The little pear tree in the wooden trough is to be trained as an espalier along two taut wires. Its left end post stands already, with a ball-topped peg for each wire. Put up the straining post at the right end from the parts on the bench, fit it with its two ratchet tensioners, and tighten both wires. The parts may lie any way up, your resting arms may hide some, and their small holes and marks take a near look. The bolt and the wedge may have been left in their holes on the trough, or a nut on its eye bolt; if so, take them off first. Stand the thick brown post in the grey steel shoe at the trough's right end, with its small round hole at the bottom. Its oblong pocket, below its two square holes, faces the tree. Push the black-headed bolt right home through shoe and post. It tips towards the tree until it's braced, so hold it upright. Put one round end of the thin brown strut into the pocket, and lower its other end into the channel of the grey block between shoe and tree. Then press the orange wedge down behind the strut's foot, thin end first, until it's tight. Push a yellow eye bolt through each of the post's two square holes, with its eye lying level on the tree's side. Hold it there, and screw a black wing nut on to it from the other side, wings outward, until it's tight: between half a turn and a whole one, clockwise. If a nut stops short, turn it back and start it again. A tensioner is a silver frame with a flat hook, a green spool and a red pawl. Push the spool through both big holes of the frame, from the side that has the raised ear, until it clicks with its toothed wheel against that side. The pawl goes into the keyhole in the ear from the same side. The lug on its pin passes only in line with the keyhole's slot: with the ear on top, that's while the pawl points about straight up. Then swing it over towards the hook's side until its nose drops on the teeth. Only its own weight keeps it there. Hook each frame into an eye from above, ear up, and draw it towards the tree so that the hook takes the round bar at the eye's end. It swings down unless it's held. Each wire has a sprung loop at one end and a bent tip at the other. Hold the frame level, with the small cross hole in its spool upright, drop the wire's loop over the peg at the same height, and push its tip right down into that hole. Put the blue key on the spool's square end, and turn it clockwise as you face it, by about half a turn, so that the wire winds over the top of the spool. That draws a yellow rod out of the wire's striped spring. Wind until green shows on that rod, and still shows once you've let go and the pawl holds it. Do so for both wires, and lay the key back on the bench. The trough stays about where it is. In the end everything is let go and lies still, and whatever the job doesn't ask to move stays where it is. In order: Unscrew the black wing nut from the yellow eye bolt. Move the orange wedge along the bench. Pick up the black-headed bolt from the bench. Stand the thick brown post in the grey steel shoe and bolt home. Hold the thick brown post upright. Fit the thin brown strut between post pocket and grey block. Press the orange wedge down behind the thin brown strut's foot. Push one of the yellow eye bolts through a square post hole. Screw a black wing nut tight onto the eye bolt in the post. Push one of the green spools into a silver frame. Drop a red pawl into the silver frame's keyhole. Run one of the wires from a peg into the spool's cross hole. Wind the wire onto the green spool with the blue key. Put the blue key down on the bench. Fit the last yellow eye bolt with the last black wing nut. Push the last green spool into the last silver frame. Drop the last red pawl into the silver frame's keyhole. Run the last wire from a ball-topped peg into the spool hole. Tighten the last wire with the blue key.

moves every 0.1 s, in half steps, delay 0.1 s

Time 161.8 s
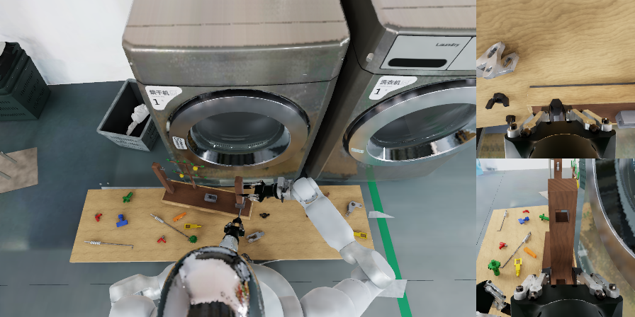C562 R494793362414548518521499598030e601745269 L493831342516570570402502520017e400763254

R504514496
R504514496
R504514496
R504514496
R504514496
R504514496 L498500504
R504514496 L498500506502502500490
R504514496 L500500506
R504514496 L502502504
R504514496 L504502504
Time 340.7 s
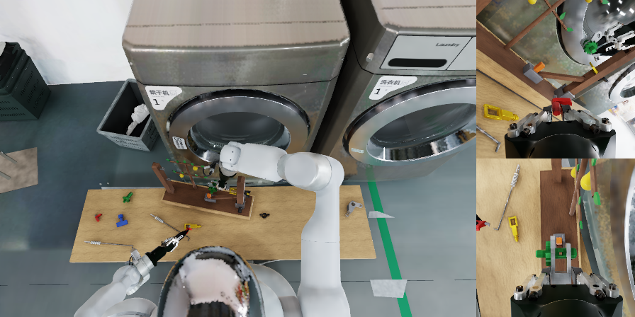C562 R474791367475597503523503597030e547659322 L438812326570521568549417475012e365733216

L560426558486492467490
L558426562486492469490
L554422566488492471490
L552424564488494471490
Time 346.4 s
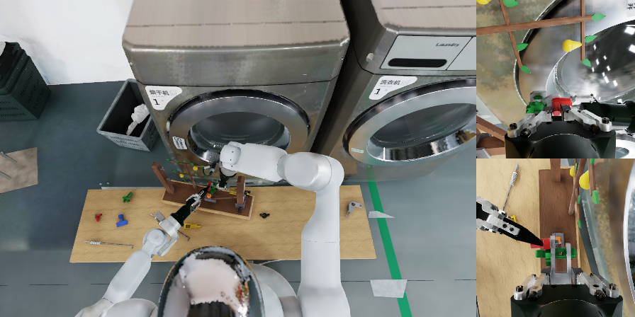C562 R474791367476597503523503597030e547659322 L462780363564506577508400500012e378750227

L494504502506498532490
L496504502508500537490
L496504502508500537490
L494504502508500537490
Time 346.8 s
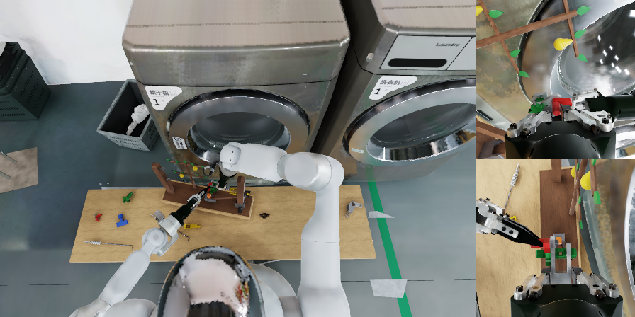C562 R474791367475597503523503597030e547659322 L462780363561517577532405495012e375747227

L494504502510500537490
L494504502510498537490e492492505
L494502502508498537490
L494502504508500537490
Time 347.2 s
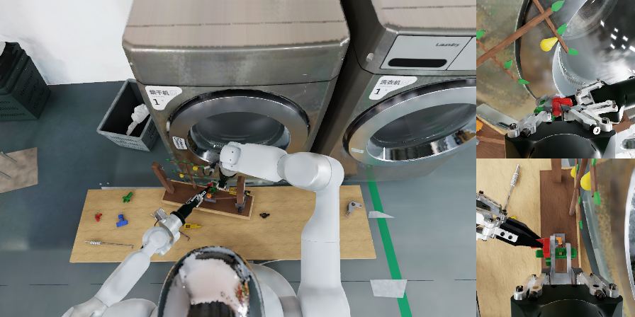C562 R474791367475597503523503597030e547659322 L462780362557526578553416489012e372744229

L494502504508500537490
L494502504508498535490
L494502502508498535490
L494502502508500537490
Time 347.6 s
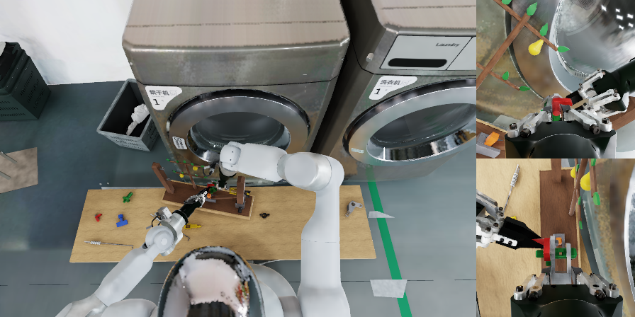C562 R474791367475597503523503597030e547659322 L462779363548536580575436484012e370743232

L494502504508500537490
L494502504510500537490
L494502504510500537490
L494502502508498537490e513514513
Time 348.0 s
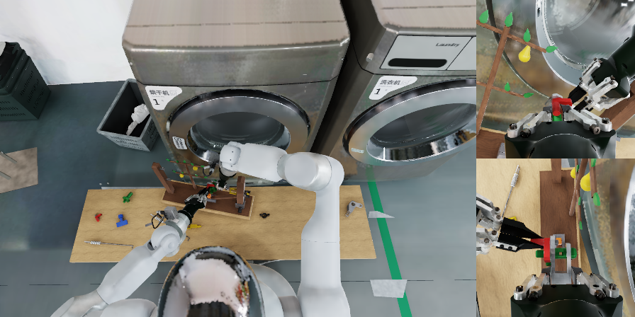C562 R474791367475597503523503597030e547659322 L462780363538542582589459480012e371743236

L494500504508498535490e515516513
L494500504505500520490
L496500502
L494502502
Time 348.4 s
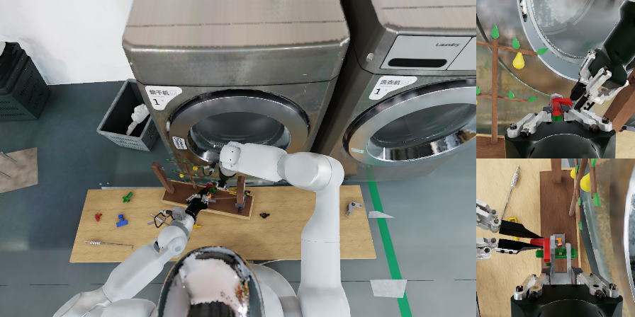C562 R473791367475597503523503597030e547659322 L462780363532545584594474478012e372745238

L494502504
L494502504
L494502504
L496502502
L496502502
L496502504500498500514
L496502502500498500514
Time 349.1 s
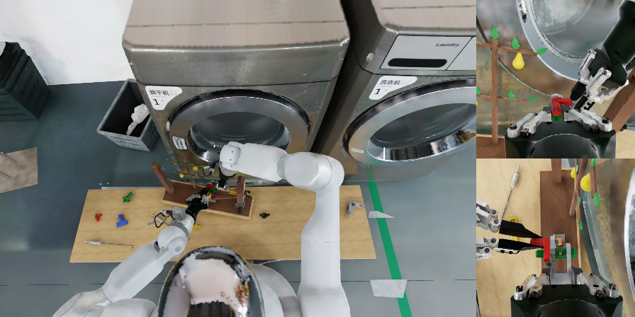C562 R474791367475597503523503597030e547659322 L462780363531545584594474478013e372745238

L496500502500498500512
hold
hold
hold
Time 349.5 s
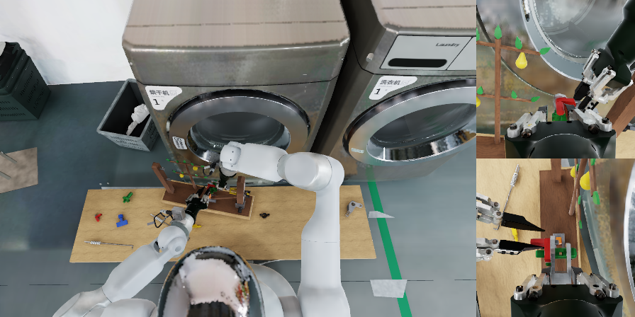C562 R474791367475597503523503597030e547659322 L461780363530545584595475479025e372744237

hold
L497490484
L492484473
L494486474
R500500504 L498488476
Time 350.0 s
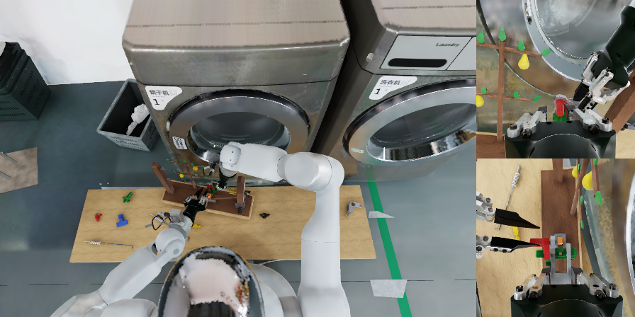C562 R474791366475597502523503597030e547659322 L460778360530544584595475480025e370743236

L497490478
L497492480
L497494482
L499496484
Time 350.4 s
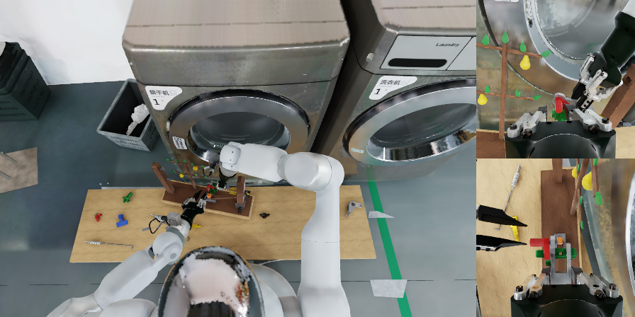C562 R474791366475597503523503597030e547659322 L459776357530544584595475480025e368740234

L499496484
L499494484
L499496488
L501498492
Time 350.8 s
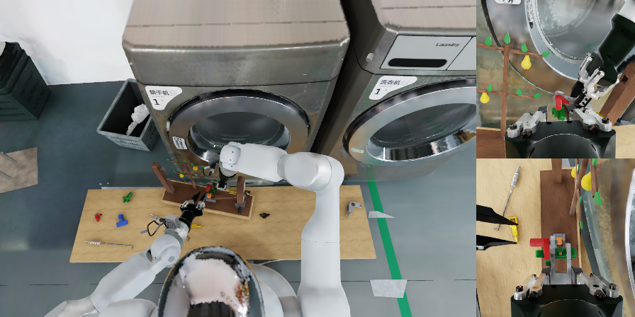C562 R474791367475597503523503597030e547659322 L458775354530544584595475480025e366738232

L502500494
L504502496
L502502496
L502502496
L502502496
L502502496
hold
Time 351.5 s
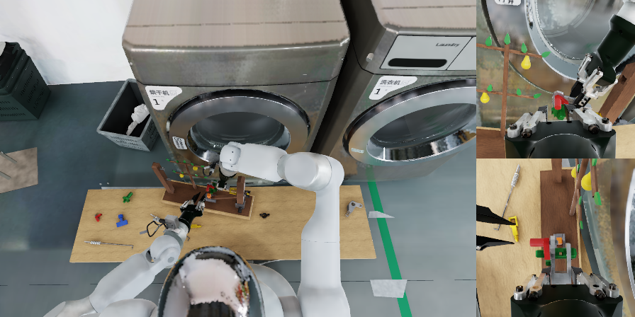C562 R474791367475597503523503597030e547659322 L458774354530544584594474479025e366737232

hold
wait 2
R506502500504500494490
R512504501509500491490
R510504495505498492490
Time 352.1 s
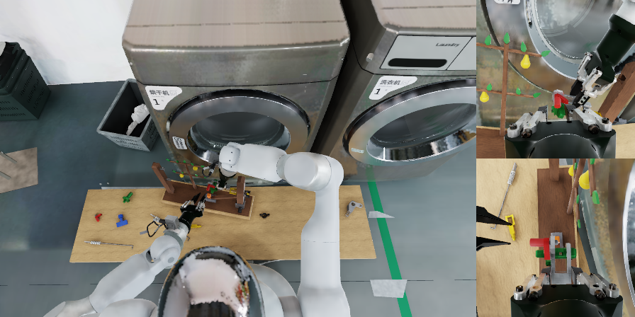C562 R475791368478597507523499597030e546659322 L458775354530545584594474479025e366737232

R513504493505498490490
R516506497507498488490
R510504495507498490490
R512506495507500490490
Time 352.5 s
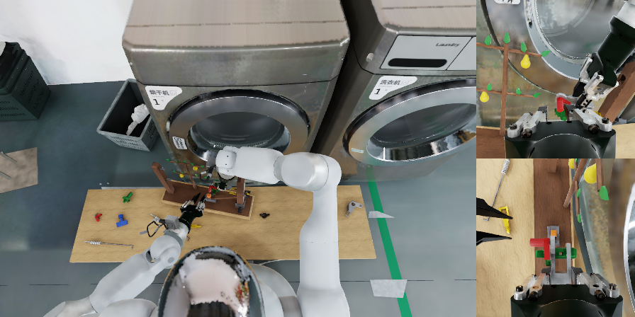C562 R477792367485598511522493597030e544657321 L458775354530545584594474479025e366737232

R514506497507500490490
R510506495505498492490
R510506497508498495490e488490495
R512508499510500497490
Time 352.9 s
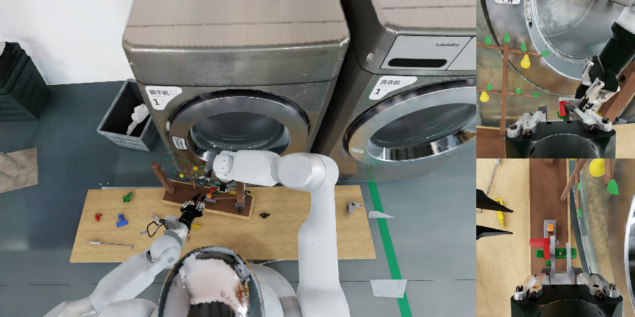C562 R479793367490598516522486597030e543656321 L458775354530545584594474479025e366737232

R512510495508500497490
R508508495
R504504496
R504502498
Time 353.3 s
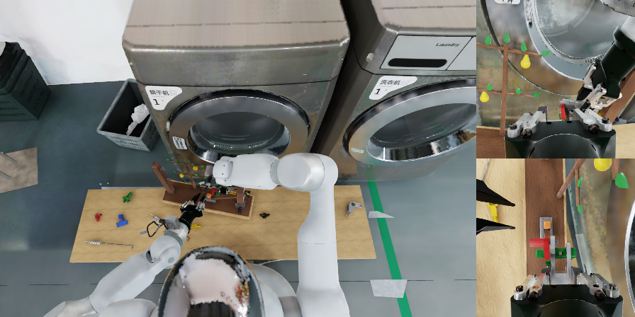C562 R480794367491598520521482596030e542655321 L458775354530545584594474479025e366737232

R504502498
R504502500
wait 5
R500502498
R500506498
R500508498
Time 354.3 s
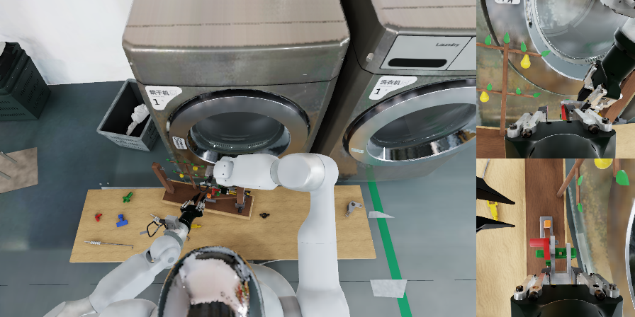C562 R480795367491598520521483596030e542656321 L458775354530545584594474479025e366737232

R500508500
R500506500
R500506502
R500504502
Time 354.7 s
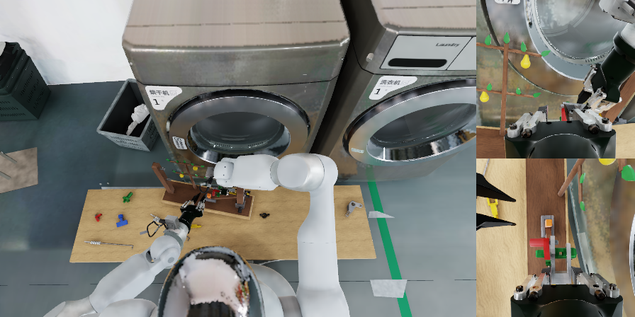C562 R480796366491598519522483596030e542657321 L458775354530545584594474479025e366737232

R500504502
hold
hold
hold
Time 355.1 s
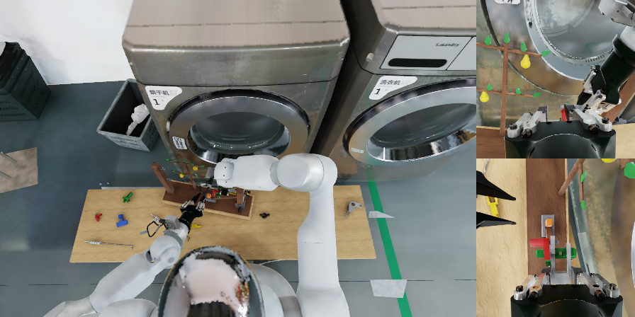C562 R481797366491598519522483596030e542657321 L458775354530545584594474479025e366737232

hold
R498500500
R498500496
R497502492
R497502488
R497502490494500502490
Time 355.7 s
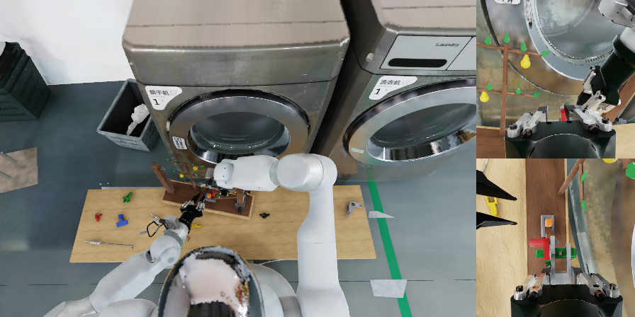C562 R481797366491597521522482596030e542657322 L458775354530545584594474479025e366737232

R497504492488500503490
R498506494480500505490
R500508496476500504490
R500508500480500505490
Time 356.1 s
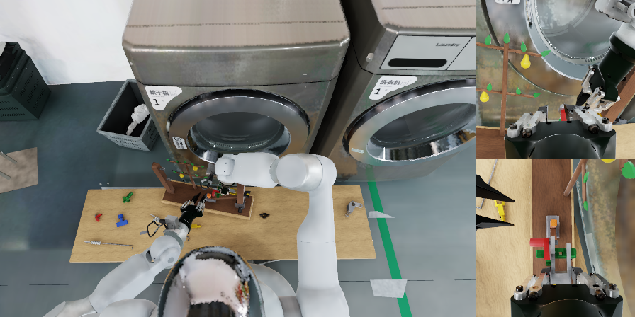C562 R480798365489599508521494598030e542659322 L458775354530545584594474479025e366737232

R500508500482500505490
R500506500490502503490
R500506502
R500506498
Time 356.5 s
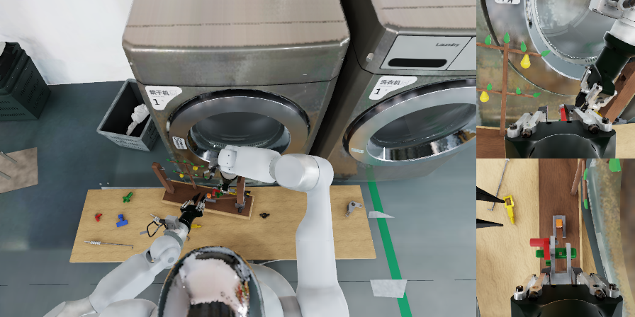C562 R480798366486599501522502598030e541661323 L458775354530545584594474479025e366737232

R500500500
R500500500
hold
hold
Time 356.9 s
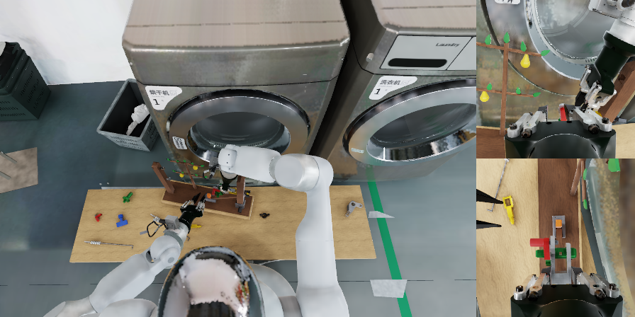C562 R480798366486599501522502598030e541662323 L458775354530545584594474479025e366737232

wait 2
R498500498
R494500496
R490498497500500502490
R488498499500500504490
R488498499500500506490
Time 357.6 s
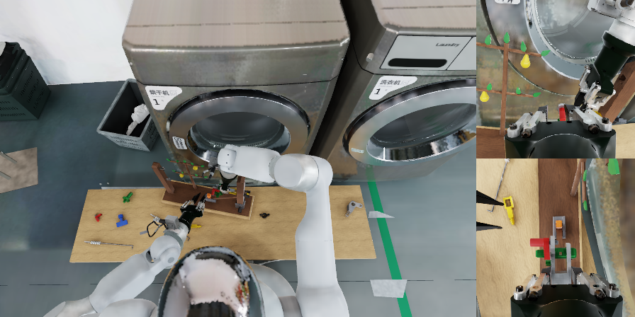C562 R479798366486599501522503598030e541662323 L458775354530545584594474479025e366737232

R488498501502500506490
R490498501502500506490
R488498499500500506490
R490498499
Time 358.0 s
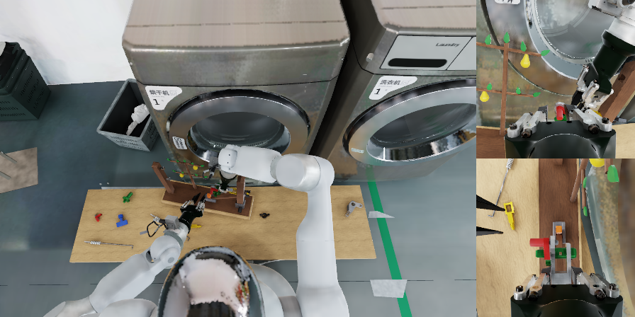C562 R477798366482598501521502598030e542662323 L458775354530545584594474479025e366737232

R488498499500500504490
R488498499e514508503
R490498499502500504490e514508503
R488498497
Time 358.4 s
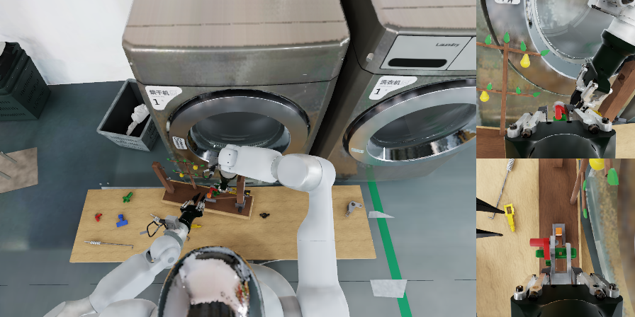C562 R477798367481598502522502598030e543663323 L458775354530545584594474479025e366737232

R500500500500500500490
hold
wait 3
R498500498 L478522497490488499500
R498500496 L456544493482476497500
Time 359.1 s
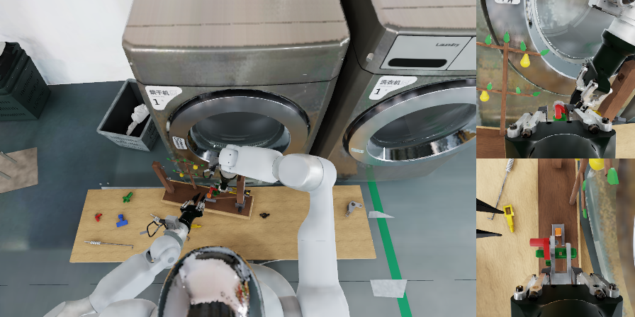C562 R477798367481598502522502598030e544663323 L456777353527547584595474484025e366738231

L470530496488484497500
R498500496 L468530496486482497500
R498498496 L452542495480474497500
R498498496 L468532496488484499500
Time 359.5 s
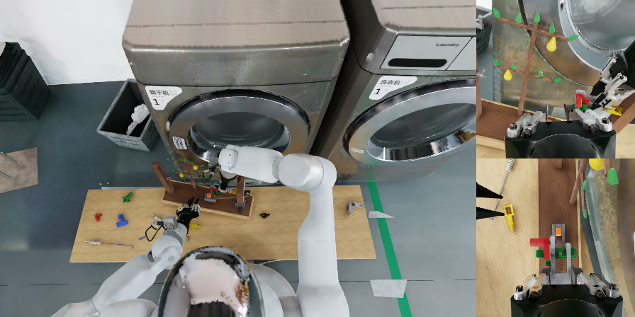C562 R477798366481598502521502598030e544663323 L448784352515557581596471502025e369741230

L466532498488484499500
L454546493480474497500
L468532496486482499500e524526494
L468530498488482499500
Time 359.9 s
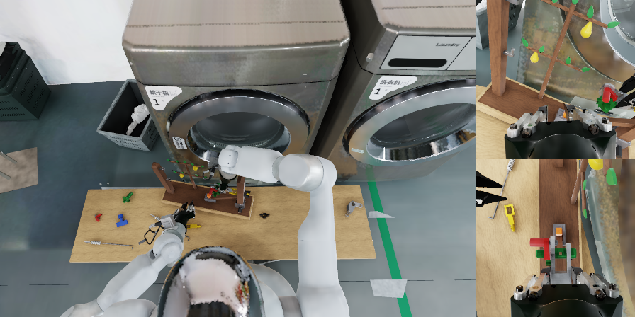C562 R477798366481598502521502598030e544663323 L441791351506565576594471517025e373745229

L452544495482474497500
L466534496486482497500
L466530500488482499500
L454542495482474497500
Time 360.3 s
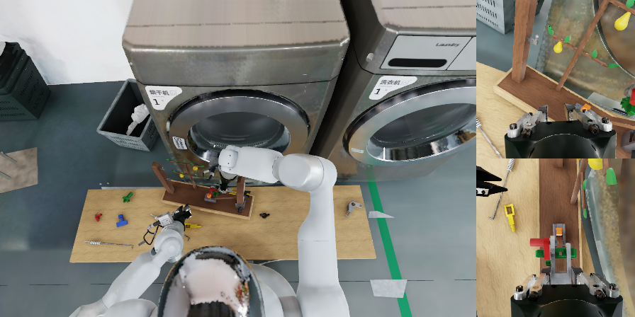C562 R477798366481598502521502598030e544663323 L434798349497572569591473532025e376749229

L466530498488482497500
L464530500488482499505
L454544493480474497505
L466532500486482497500
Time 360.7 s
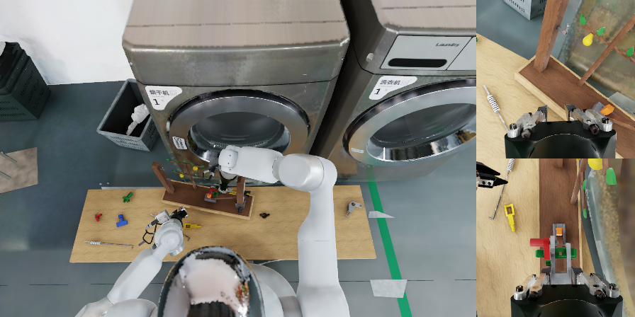C562 R477798366481598502521502598030e544663323 L425807347487581557583477551029e381753231

L464530500488482499500
L454544493482474499500
L466532498486480499500
L466532498486482497500
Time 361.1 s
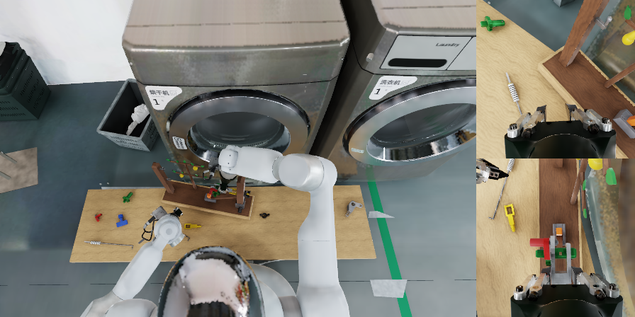C562 R477798366481598502521502598030e544663323 L419813346481586547576482563029e385756234

L456544493482476497500
L464532496488480499500
L470530496488482497500
L466534494484480497500
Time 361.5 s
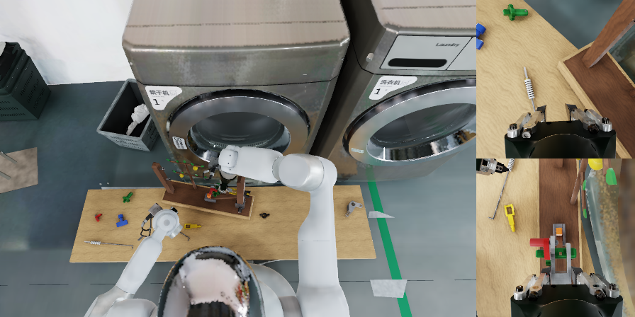C562 R477798366481598502521502598030e544663323 L411821345477591534565488575029e388758238

L462532497486480499500
L480520501492488499500
L484518499494492500500
L484518497492490497500e489490519
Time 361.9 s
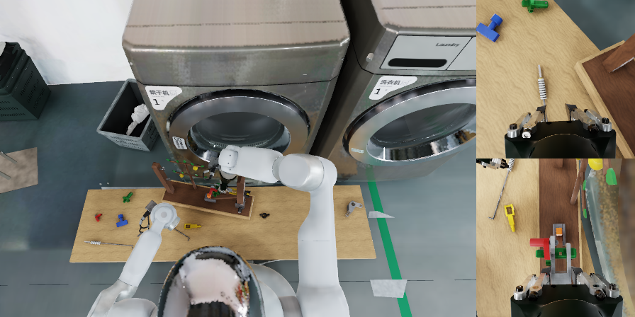C562 R477798366481598502521502598030e544663323 L406826344474594525557494582029e390759242

L482518497492490497500e485488521
L482512501494492502500
L488512497496492500500
L494510500
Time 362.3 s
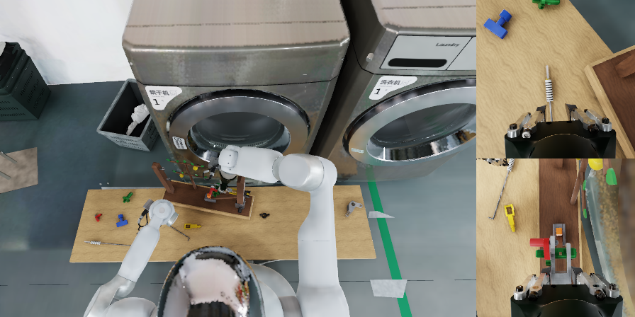C562 R477798366481598502521502598030e544663323 L403829344474595519552498585029e388758245

L492510499496496500500e483486515
L492512497494494500500e481484521
L486508501496494500500
L492506497
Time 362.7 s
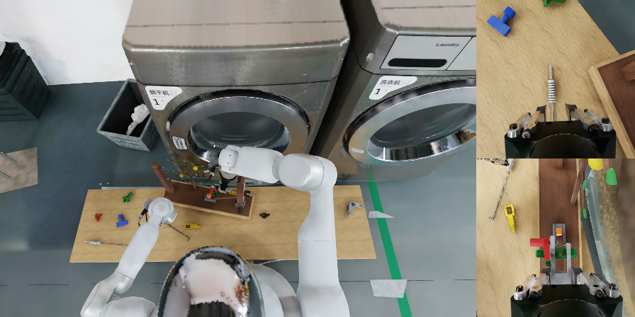C562 R477798366481598502522502598030e544663323 L402830343474595516550499587029e387757247

L496502500
hold
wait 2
L496512504
L492524505
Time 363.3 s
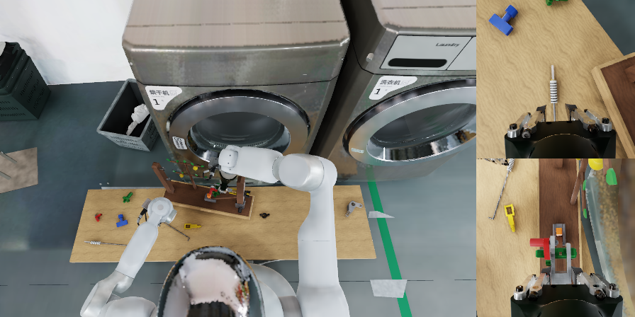C562 R477798366481598502522502598030e544663323 L400832344474595515549500587029e387757248

L492532503
L494532504
L494530504e489490513
L494526504e487488513
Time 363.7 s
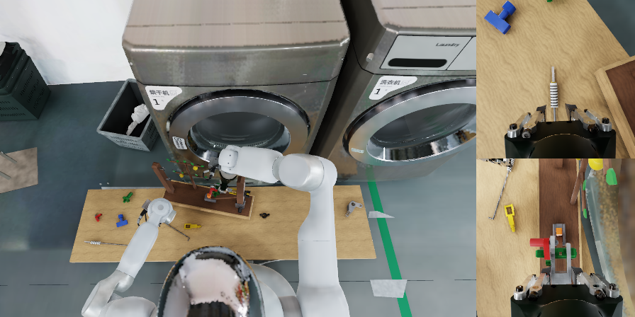C562 R477798366481598502522502598030e544663323 L399837344474596515549499587029e387757248

L490520501
L494516502
L496514502
L498514504500498502500
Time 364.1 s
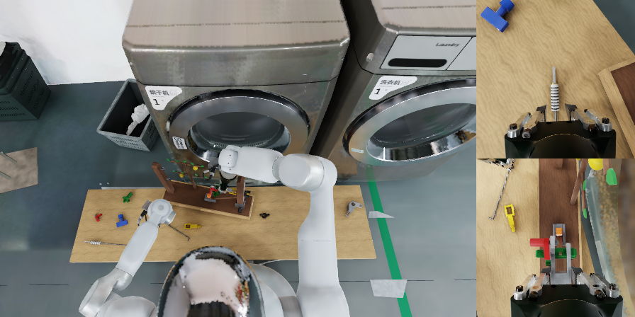C562 R477798366481598502522502598030e544663323 L398841345474595515548500587029e386755249

L500514502e493492512
L500514502e487488511
L492512501
L498508502500500500470
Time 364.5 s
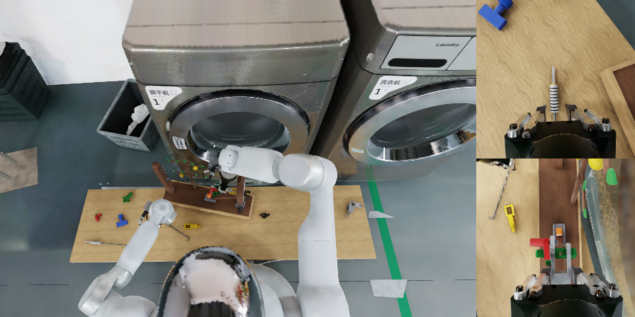C562 R477798366481598502522502598030e544663323 L397843345473595514548500588029e385755251

L500502502500500500470
L500500502500500500482
L502500500500500500488
L502500500500500498488
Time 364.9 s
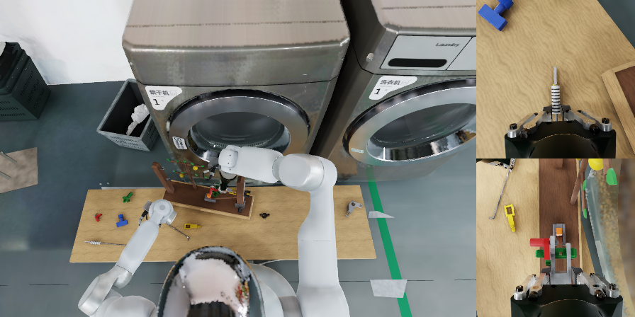C562 R477798366481598502522502598030e544663323 L397844345473595514548500588012e385754251

L502500500500500498488
hold
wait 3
L502476498504500498490
L504452494506500498490
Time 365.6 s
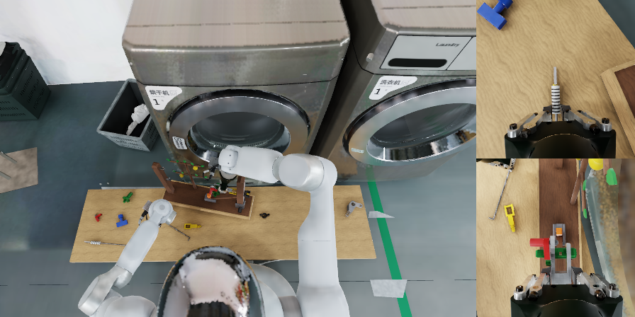C562 R477798366481598502522502598030e544663323 L397843345474595515548499588012e383754249

L511436493514498495490
L521434491523496490490
L527438488527494486490
L531436492531494484490e461466431
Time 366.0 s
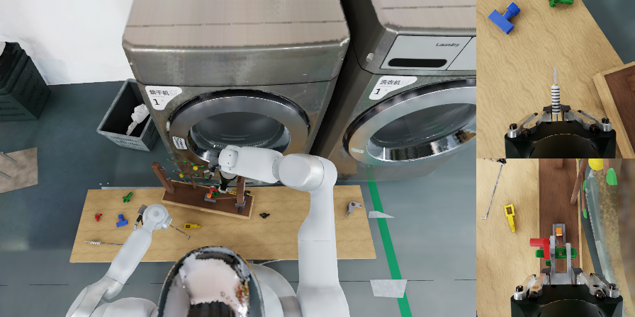C562 R477798366481598502522502598030e544663323 L399832343478594525545486589012e378750242

L530438494533494484490e467466432
L528440498533494486490
L532446500533494484490
L530448504533494484490
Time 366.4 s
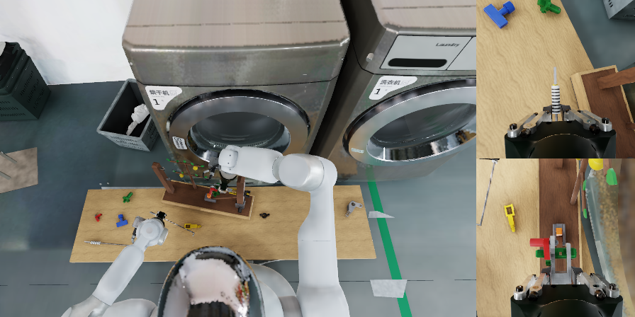C562 R477798366481598502522502598030e544663323 L405818343488586550536457583012e373745226

L528450506533494484490
L527450510533492484490
L527454512531492484490
L527456514531492484490
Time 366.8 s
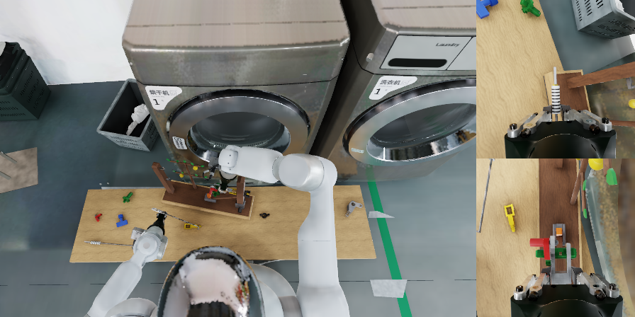C562 R477798366481598502522502598030e544663323 L411808345494572569526434571012e375743213

L525460518531492484490
L525462520531492484490
L522464524533492486490e553528459
L522466526533492486490e556532466
